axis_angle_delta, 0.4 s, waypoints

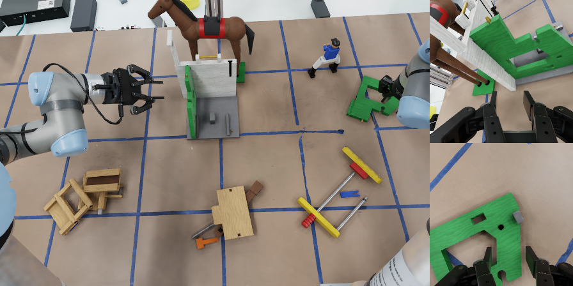R 625 -546 18, 15 -21 -97, -79 -61 1, 50. L 653 173 113, 36 -71 -60, -86 -1 -51, 39. Camera 175 -20 791, 40 4 -91, -2 -100 -5

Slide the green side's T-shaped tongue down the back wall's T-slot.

right position: 0.1 -0.1 -0.4; rotation: -0.01 -0.81 -0.59 0.1; gripper: 5.1
left position: 0.0 0.0 0.0; rotation: 0.43 -0.52 0.74 0.4; gripper: 3.9
